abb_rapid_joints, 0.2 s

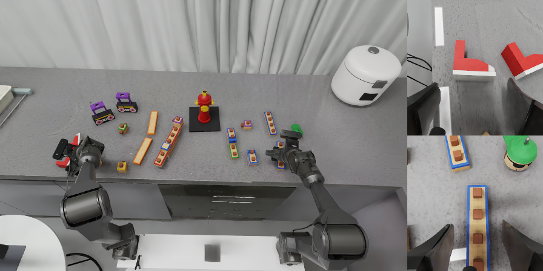R joints 1 73 -45 -6 30 13, 326 -297 46, 58 -5 -81, -12 -99 -2, 58. L joints 21 84 -52 46 44 -88, 271 519 44, 19 64 -75, 98 -20 8, 83. Camera -145 11 870, 55 1 -83, 3 -100 0
T_ROB_R: MoveAbsJ [1.0,73.1,-44.7,-6.0,30.3,13.0], vmax, fine, tool0;
T_ROB_R: g_MoveTo 58.1;
T_ROB_L: MoveAbsJ [21.1,83.8,-51.9,45.7,44.1,-87.8], vmax, fine, tool0;
T_ROB_L: g_MoveTo 83.3;

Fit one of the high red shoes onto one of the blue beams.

T_ROB_R: MoveAbsJ [0.5,72.5,-46.5,-6.1,31.6,12.7], vmax, fine, tool0;
T_ROB_R: g_MoveTo 57.8;
T_ROB_L: MoveAbsJ [21.1,85.2,-52.3,51.9,43.2,-88.6], vmax, fine, tool0;
T_ROB_L: g_MoveTo 83.7;
